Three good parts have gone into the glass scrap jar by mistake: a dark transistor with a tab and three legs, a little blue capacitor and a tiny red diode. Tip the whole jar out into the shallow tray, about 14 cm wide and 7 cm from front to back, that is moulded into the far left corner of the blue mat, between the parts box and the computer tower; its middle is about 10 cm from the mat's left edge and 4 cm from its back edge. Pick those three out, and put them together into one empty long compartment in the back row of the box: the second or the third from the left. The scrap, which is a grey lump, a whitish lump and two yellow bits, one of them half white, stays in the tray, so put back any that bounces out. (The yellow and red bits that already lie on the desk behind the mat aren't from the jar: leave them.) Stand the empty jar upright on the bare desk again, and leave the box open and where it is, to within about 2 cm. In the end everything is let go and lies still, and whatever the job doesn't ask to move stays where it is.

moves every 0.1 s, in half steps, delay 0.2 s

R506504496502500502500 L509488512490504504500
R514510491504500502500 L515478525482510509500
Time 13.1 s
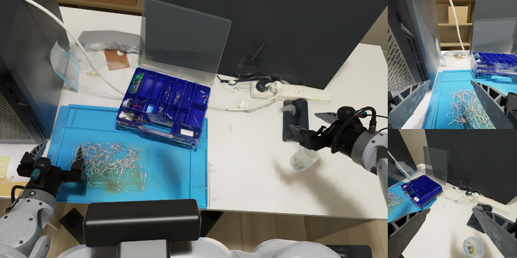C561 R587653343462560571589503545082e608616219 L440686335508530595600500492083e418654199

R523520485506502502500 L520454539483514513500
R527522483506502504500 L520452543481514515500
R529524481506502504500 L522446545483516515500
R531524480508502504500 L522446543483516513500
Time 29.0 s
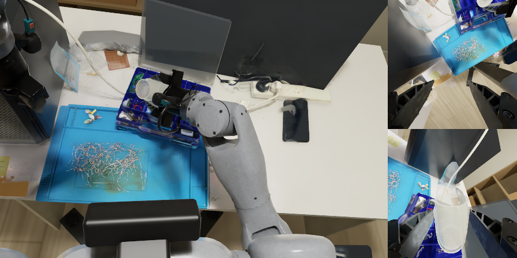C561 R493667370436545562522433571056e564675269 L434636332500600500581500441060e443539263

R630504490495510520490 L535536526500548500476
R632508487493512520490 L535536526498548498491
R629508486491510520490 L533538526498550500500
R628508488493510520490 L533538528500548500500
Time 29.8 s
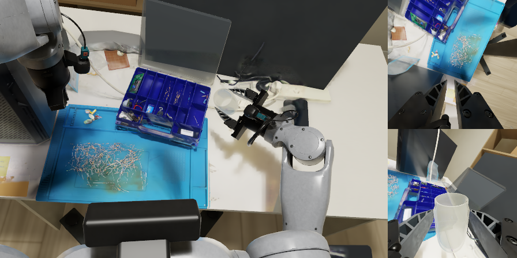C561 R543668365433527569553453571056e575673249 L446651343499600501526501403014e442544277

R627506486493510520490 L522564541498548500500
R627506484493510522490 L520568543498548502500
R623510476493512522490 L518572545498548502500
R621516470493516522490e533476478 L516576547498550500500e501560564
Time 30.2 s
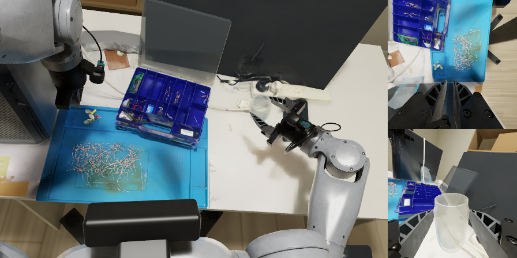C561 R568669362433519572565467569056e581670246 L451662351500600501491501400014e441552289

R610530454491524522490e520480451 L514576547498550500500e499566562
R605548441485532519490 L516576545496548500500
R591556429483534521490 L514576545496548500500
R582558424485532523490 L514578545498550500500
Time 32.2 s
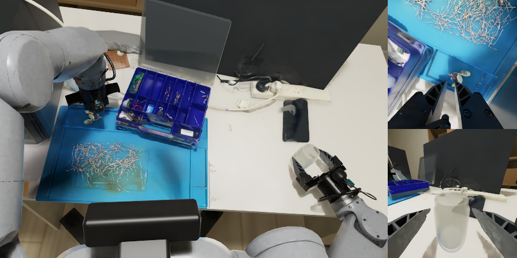C561 R607696341458514590591500542081e580667232 L454705372500600500408500461014e444588314

R529462444e518470453
R526434451e521460445
R520412461
R513412473
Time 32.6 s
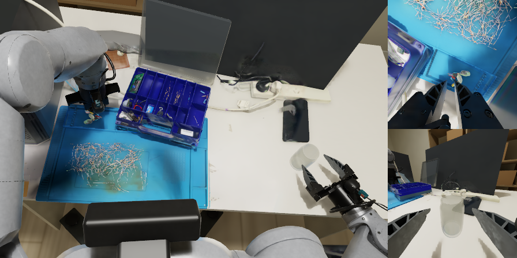C561 R611689332459513590591501542081e581664225 L454705372500600500408500461014e444588314

R509426480
R503460490
R502486496e509486490
Re508490494
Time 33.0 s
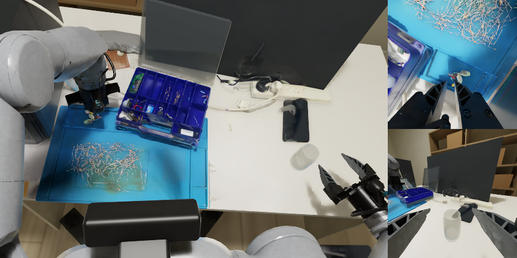C561 R614674327459514590591501542081e583659218 L454704372500600500408500461014e444588314

hold
hold
hold
L500502500500508500500
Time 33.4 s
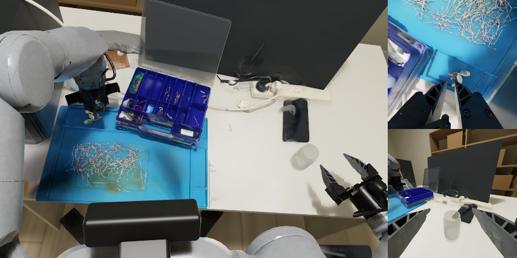C561 R614674326459514590591501542081e584657217 L454704372500600500408500461014e444588314

L500502500500516500500
L500504500500526500500
L500506500500532500500
L500508500498532500500
L500510498498532498500
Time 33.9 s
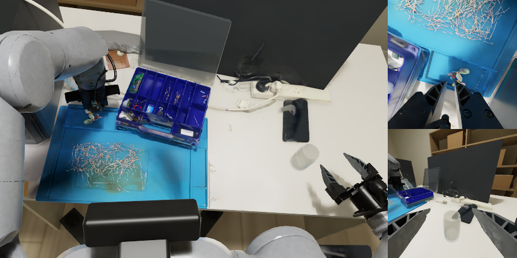C561 R614674326458514590591500542081e584657217 L454705373499600501403499475014e444588314

L500514500500518498500e486512503
L500516498
L502514498
L502512498
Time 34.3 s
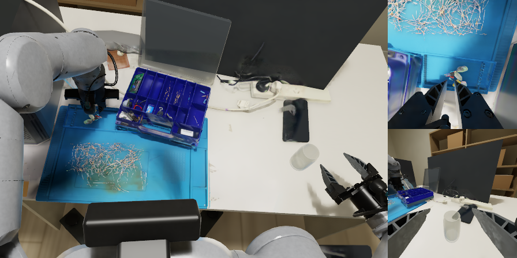C561 R614673326458514590591500542081e584657217 L454706373500600500400500492014e443589314

L500512498
L500514498
L502512500
L502512500
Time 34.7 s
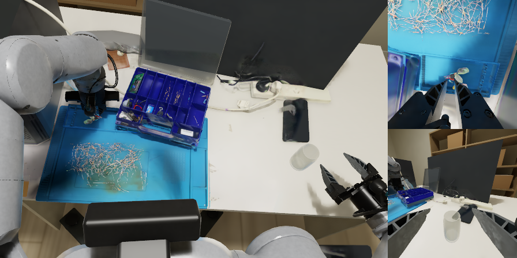C561 R614673326458514590591500542082e584657217 L454708373500600500400500491014e443591315

L502512500
L502512498
L500500500
L500500500
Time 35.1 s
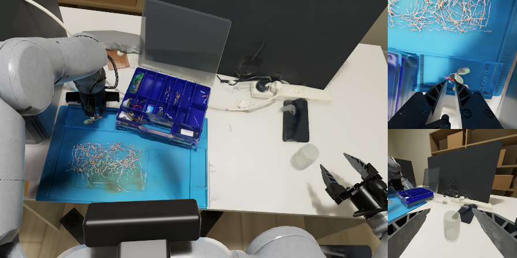C561 R614673326458514590591500542082e584657217 L453710373500600500400500491014e443592315

hold
hold
L500502498500500500486
L500502498500500500486
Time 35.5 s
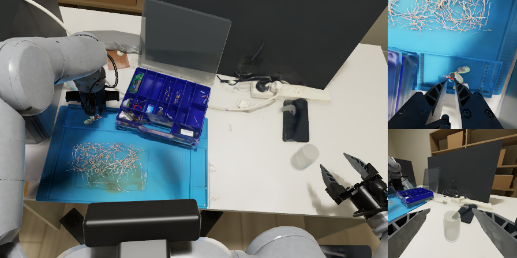C561 R614673326458514590591500542082e584657217 L453709373500600500400500491014e443592315

L500490498
L500478498
L500448502
L500426502
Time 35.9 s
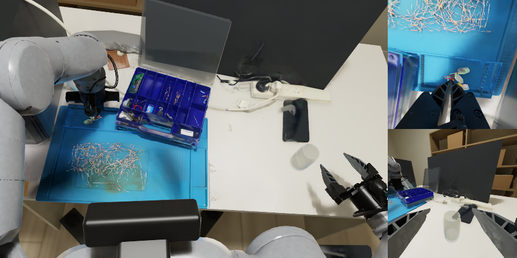C561 R614673326458514590591500542082e584657217 L453709373500600500400500492000e443591315

L500446504
L500478504
hold
hold
